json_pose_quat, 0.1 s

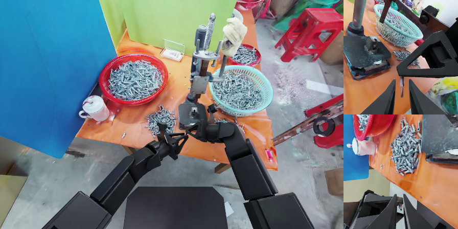R 461 -45 116, 30 74 -60, 5 -64 -77, 9. L 442 -25 107, 57 -79 -23, -62 -59 52, 20. Base. Camera 217 24 674, 50 0 -87, 0 -100 0
{"right": {"position": [0.461, -0.045, 0.116], "rotation": [0.424, -0.892, 0.045, -0.148], "gripper": 0.009}, "left": {"position": [0.442, -0.025, 0.107], "rotation": [0.424, 0.771, -0.152, 0.451], "gripper": 0.020}, "base": [0.000, 0.000, 0.000]}

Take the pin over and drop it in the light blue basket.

{"right": {"rotation": [0.425, -0.892, 0.044, -0.149], "gripper": 0.000}, "left": {"position": [0.435, -0.021, 0.120], "rotation": [0.432, 0.762, -0.156, 0.457], "gripper": 0.021}}
